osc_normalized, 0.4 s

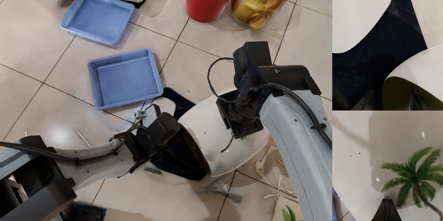R 328 -145 245, 4 1 -100, -85 -53 -3, 0. L 298 -8 106, 47 -35 -81, 52 -64 57, 36. Camera 158 -16 773, 29 7 -95, 22 -98 0

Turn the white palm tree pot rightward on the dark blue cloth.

[-0.001, -0.003, 0.000, -0.019, -0.010, 0.000, 1.00, 0.065, -0.011, -0.003, 0.005, -0.007, 0.000, 0.28]
